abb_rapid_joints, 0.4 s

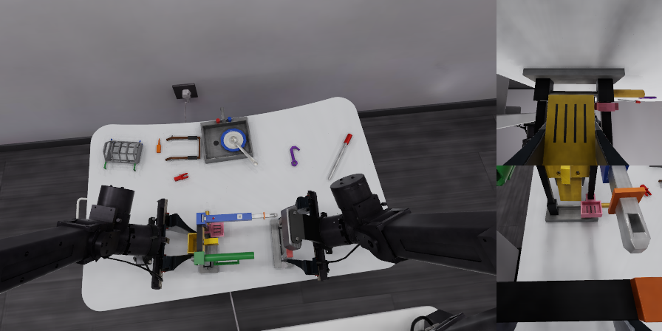R joints 20 100 27 11 -43 -56, 228 -99 65, 7 75 -65, 100 -8 0, 82. L joints -17 108 40 -7 48 -107, 242 93 65, -8 -76 -64, 99 -10 -1, 40. Camera 135 -7 743, 37 -5 -93, -13 -99 0
T_ROB_R: MoveAbsJ [20.0,99.6,27.0,11.4,-42.5,-56.0], vmax, fine, tool0;
T_ROB_R: g_MoveTo 82.0;
T_ROB_L: MoveAbsJ [-16.5,107.8,40.0,-6.7,48.3,-106.5], vmax, fine, tool0;
T_ROB_L: g_MoveTo 39.9;

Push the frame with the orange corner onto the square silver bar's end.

T_ROB_R: MoveAbsJ [20.9,100.0,27.3,12.5,-42.9,-54.8], vmax, fine, tool0;
T_ROB_R: g_MoveTo 40.7;
T_ROB_L: g_MoveTo 0.0;
